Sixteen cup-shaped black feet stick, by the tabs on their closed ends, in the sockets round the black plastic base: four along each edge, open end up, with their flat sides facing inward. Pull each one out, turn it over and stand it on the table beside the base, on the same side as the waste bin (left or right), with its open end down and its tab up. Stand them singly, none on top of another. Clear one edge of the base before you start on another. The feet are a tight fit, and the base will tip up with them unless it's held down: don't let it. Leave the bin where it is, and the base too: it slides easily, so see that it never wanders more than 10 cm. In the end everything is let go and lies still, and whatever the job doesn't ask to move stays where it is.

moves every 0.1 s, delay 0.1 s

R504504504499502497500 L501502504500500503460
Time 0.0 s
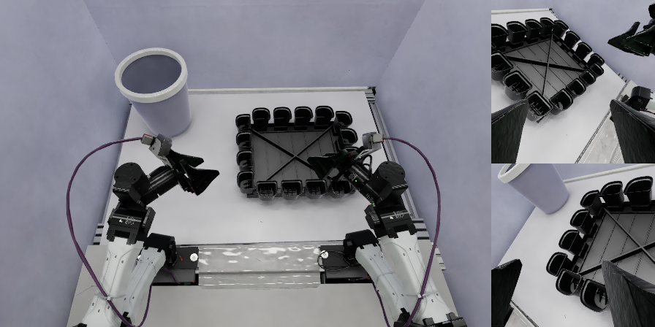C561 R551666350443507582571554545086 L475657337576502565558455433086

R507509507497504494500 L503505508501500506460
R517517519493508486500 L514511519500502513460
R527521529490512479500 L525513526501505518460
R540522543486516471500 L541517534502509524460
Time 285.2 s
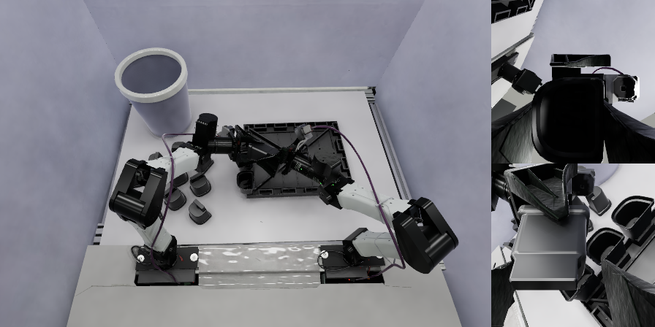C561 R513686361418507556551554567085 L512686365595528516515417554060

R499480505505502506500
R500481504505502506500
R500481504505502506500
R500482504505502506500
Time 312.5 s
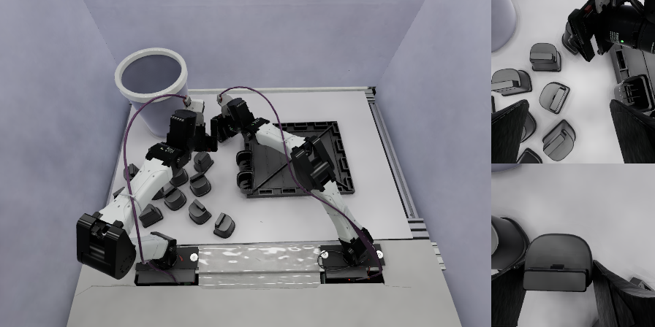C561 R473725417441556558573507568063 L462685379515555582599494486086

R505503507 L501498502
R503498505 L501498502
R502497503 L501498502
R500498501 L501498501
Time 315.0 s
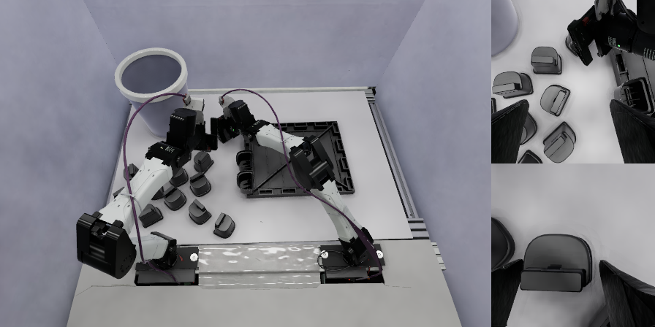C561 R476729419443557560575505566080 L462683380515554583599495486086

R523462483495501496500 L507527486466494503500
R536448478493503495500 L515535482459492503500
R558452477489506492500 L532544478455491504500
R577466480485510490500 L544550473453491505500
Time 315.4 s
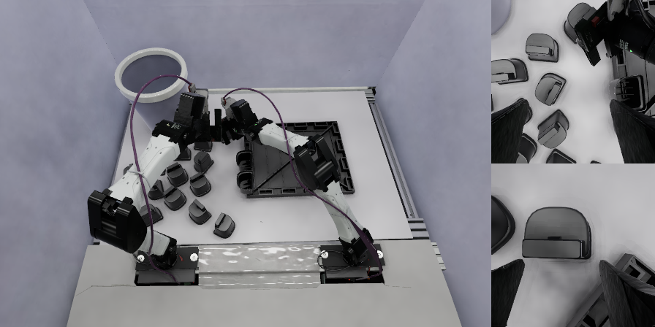C561 R481725414447564556576505565080 L466685383511572569599492493086

R592492479480512486460 L552555467455492506500
R600514475475513482460 L551556465457491507500
R600523469471513480460 L545552465463492507500
R598519465470513480460 L541547467468493507500
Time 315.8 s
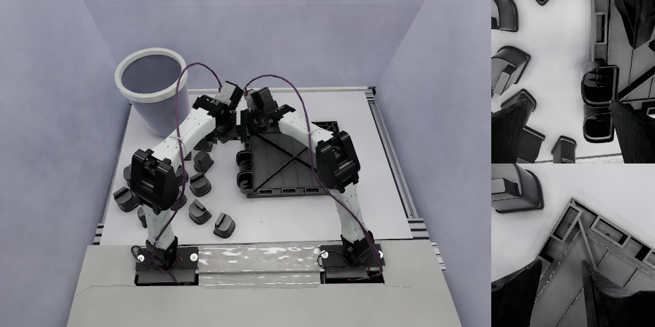C561 R507719412462577551584505554040 L486699383506592539600494500086

R590509469473512482462 L527536471475495506500
R583499477478511485481 L516526475480496505500
R561498487486508489500 L503515477485497505500
R540504495492505492500 L497507479489498504500
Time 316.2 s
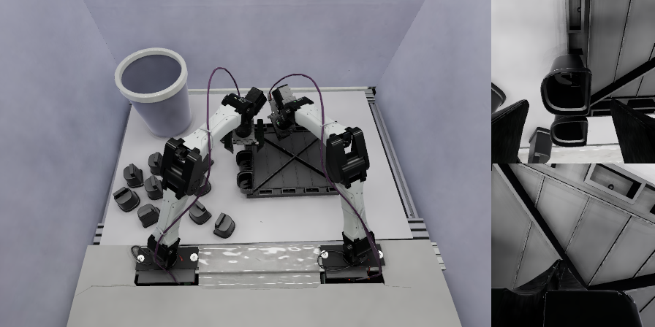C561 R533725406481593533592504540000 L498709381503597522600496504086

R521509494495501494500 L494505480491499504500
R511511494496499495500 L493505481491499504500
R506511493496498496500 L493505482492499504500
R506511493496498496500 L493505482492499503500
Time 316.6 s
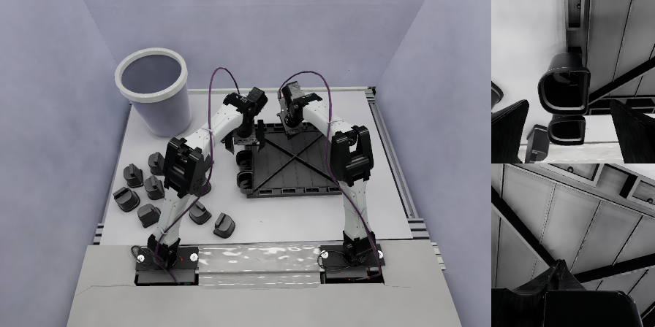C561 R540725407485594531593503536000 L498709380502598520600497505086

R506511493496499496500 L494505484493500503500
R506511493496499496500 L495505487494500503500
R505511492496499496500 L496504490496500502500
R505511492496499496500 L498504494497500502500
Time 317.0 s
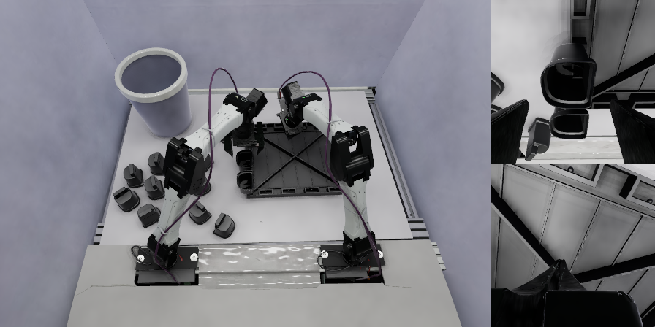C561 R540725407485594531593503536000 L497710377500599516600499506086

R505511492496499496500 L499504496
R505510493496499497500 L499504498
R504507495497499498500 L499503500
R502502497 L499503500
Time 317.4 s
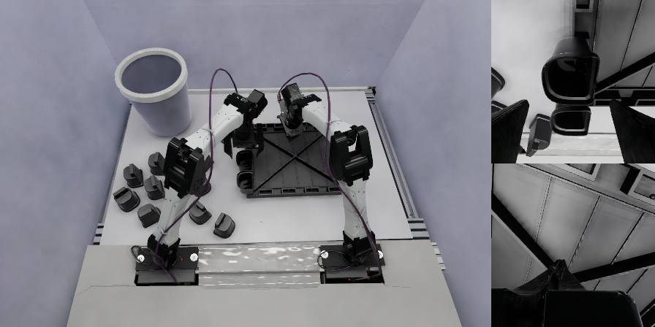C561 R541727405488595528593501537000 L497710376499599514600500506086

L499503501
R500498500 L500502501
R499498501
R499498501
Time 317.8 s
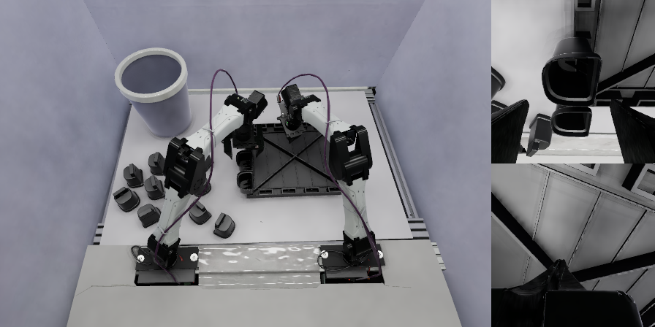C561 R542728404488596527593501537000 L496711376499599513600500506086

R499497501 L500499502
R499498501 L500498502
R499498501 L500498502
R499498501 L500498502
R499498501 L500498502
R500498501 L500498502
R499498501 L500498502
R499498501 L500498501
R499498501 L501498502
R499498501 L501498501
R499498501 L500498501
R498507503 L501506502
R497516506 L501514502
R497521506 L501522502
R497526505 L500527500
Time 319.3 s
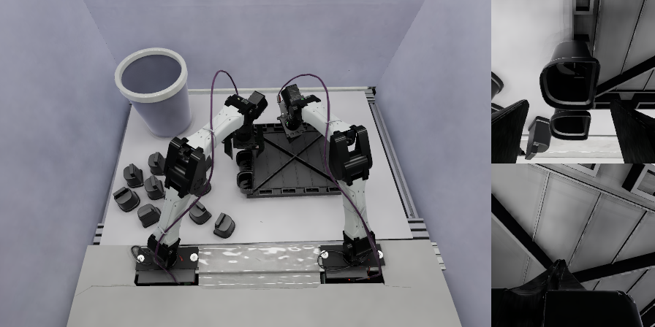C561 R542729405488595528593501537000 L497713376499599513600500506086

R498529501499501500500 L500525502
R499527500498501499500 L502524503
R500524498497500499500 L501517503
R500523497497500499500 L502510502
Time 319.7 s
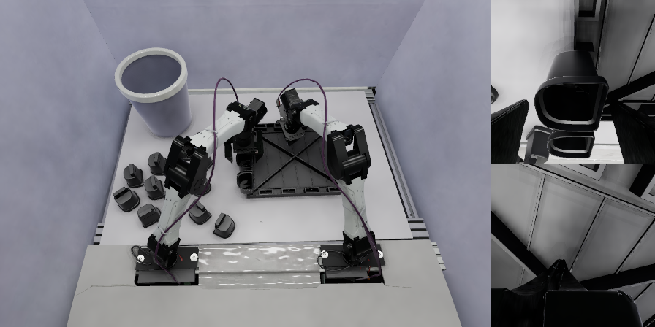C561 R542734404489596526593501537000 L497720376499599513600501506086

R501523494496500498500 L501505502
R501524492495501498500 L500503500
R502525491494501498500 L499502499500500500460
R503528489493500497500 L499502499500500500460
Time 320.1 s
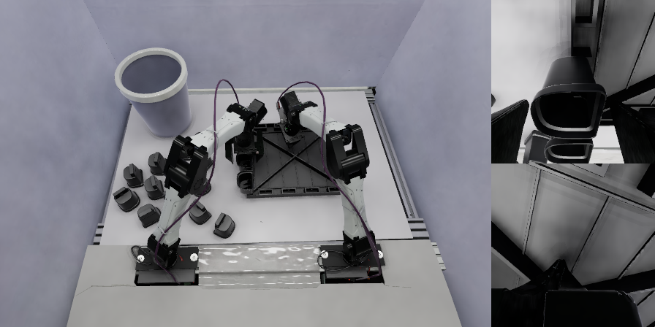C561 R542737403489596524593501537000 L497721376500599514600500506080

R504534485491500497500 L499501498500500500460
R506539480489500496500 L499501498500500500460
R510553469483501494500 L499501498500500500460
R515566458478501492500 L498501498500500500460
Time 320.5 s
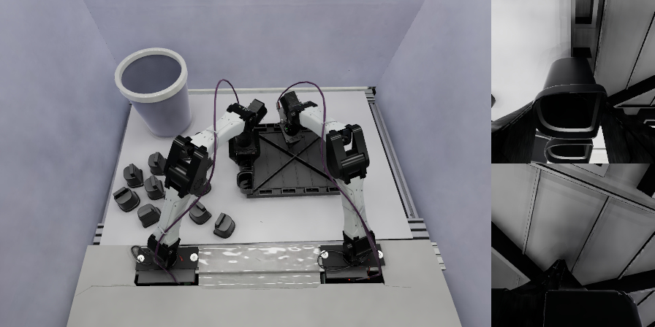C561 R542737403489596524593501537000 L497721377499599514600500506060

R521581443472501489500 L501493500501500498490
R527596427465501487500 L503486502503501497490
R526595428465501487500 L506477504504501495490
R525591430466501487500 L509467505506501493490
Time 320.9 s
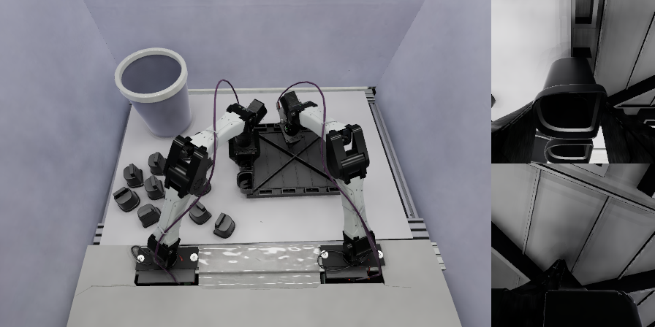C561 R542737403489596524593501537000 L497721377500599514600499506060

R525588431467501487500 L510458506507501491490
R525588432467501488500 L511449506508501490490
R525588432468501488500 L510441506509501490490
R524588433468501488500 L510432505509501490490
R524588432468501488500 L510432506509501490490
R525588431467501487500 L509436506509501490490
R525588431467501487500 L509445505509501490490
R525588431467501487500 L504463500505500494490
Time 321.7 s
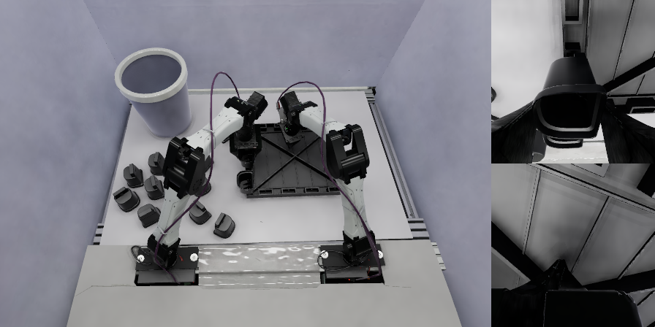C561 R542737404489596524593501537000 L499711378505598519600494506061

R525588432467501488500 L501479497502501497490
R525588432468501488500 L501485497
R524588432468500488500 L502487499
R525588432468501488500 L502488500
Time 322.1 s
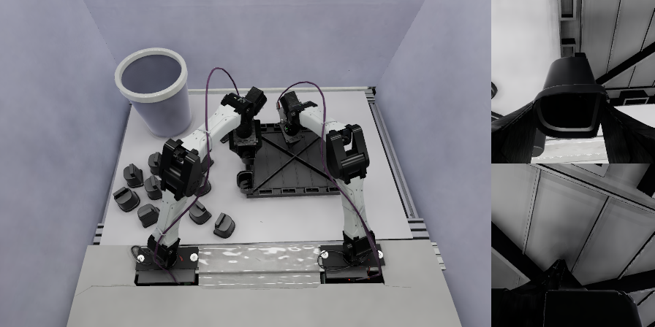C561 R542737404489596524593501537000 L499707378507598520600492506061

R525588431467501487500 L502489501
R525588431467501487500 L501492501
R525588431467501487500 L500495500
R525588432467501488500
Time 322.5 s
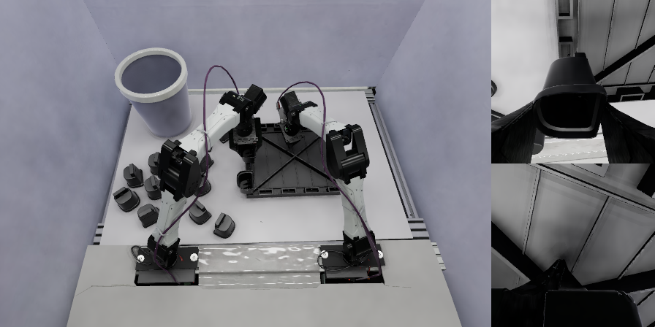C561 R542737404489596524593501537000 L500704378509597522599490505061

R525588432468500488500
R524588432468501488500 L500503501
R524588432468501488500 L500503501
R525588431467501487500 L500503500
R525588431467501487500 L500503500
R525588431467501487500 L500503500
R525588432467501488500 L500503501
R525588432468501488500 L500503501
R524588432468500488500 L500502501
R525588432468501488500 L500502500
R525588431467501487500 L500502500
R525588431467501487500 L500502500
R525588431467501487500 L500502501
R519574446474500490500 L499502499
R513559461480500493500 L498501498498499501490
R509544474486500495500 L501494501501500499490
R505533484491500497500 L503486504504501498490
R501515492495500498500 L507475508512504492490
R498495502501500500500 L509463512521507487490
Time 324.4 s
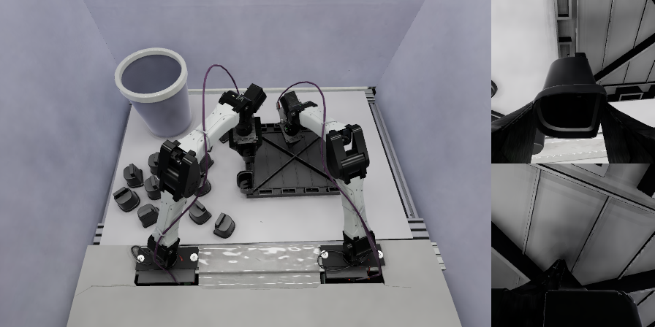C561 R542737404489596524593501537000 L500703378509597523599489504061

R493480503502502505500 L508455508529510482490
R488465504503505510500 L507451504534512479490
R480444499504510521500 L508452504537513477490
R472424495505516532500 L511455507538514476490
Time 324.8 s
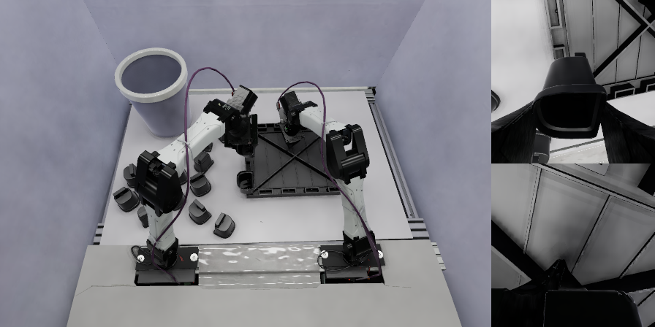C561 R542736403488596524593503536000 L498694376523588542597478493061

R467406488505518541540 L514457509539515475490
R468402482503520547540 L514456509540515475490
R469406478499518549540 L513453507541515475490
R467413473495515551540 L511448507542515474490
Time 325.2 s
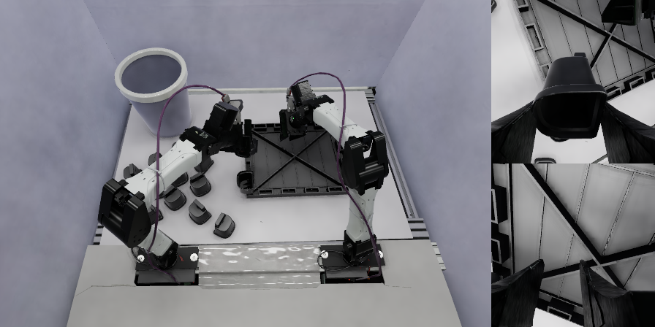C561 R535712398462587531592532520040 L498687373545564562589465471061

R465415469492510551540 L509444506543515474490
R465414466490507552529 L509443504543515474490
R466411465488502552509 L507443501542515475490
R467409463487498552500 L506443498541515476490
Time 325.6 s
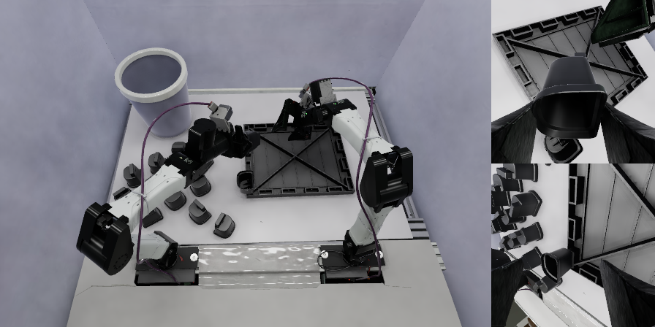C561 R528694389437570533575565505082 L497680372561535571578462451061

R465416463486493548500 L504447496538514478490
R464424462485490544500 L503451493536513479490
R462444468487488535500 L502461493530511483490
R461461473489487527500 L501471495524509487490
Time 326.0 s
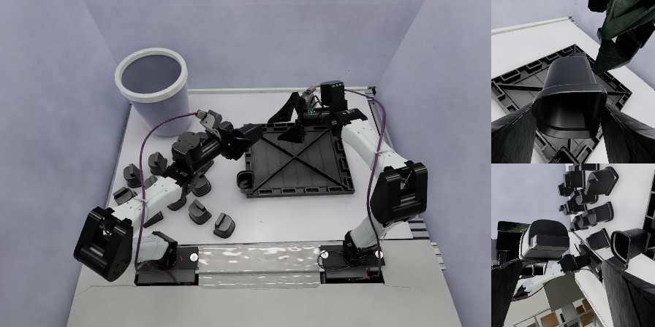C561 R519673379411539525537592489085 L497671371573498568564467431061

R466475480494488518500 L502481498516506491490
R475483486497490512500 L501490499509504494490
R484490494499494508500 L502494499505503496490
R489496498499496505500 L501497500503502497490
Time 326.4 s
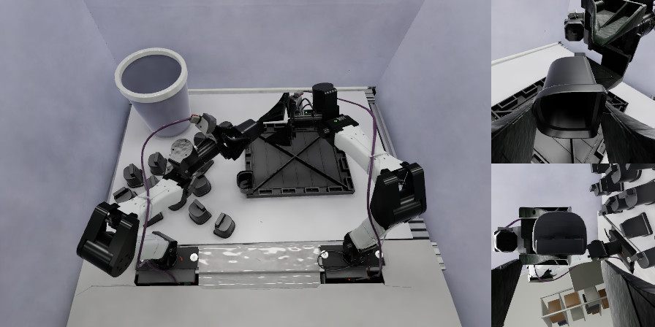C561 R510666373405526516523596484085 L497666370576483563558474423061

R485501500499496504500
R481504500499496503500 L500502502
R478505502500497502500 L500504503
R478504503500498502500 L500504503
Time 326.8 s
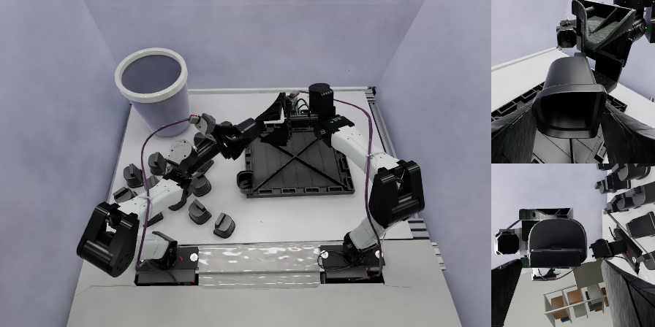C561 R507666373404524513521596483085 L498664370576480562557475422061

R481501505 L500504502
R484499507502500502500
R488497507503500502500
R492495506504500502500
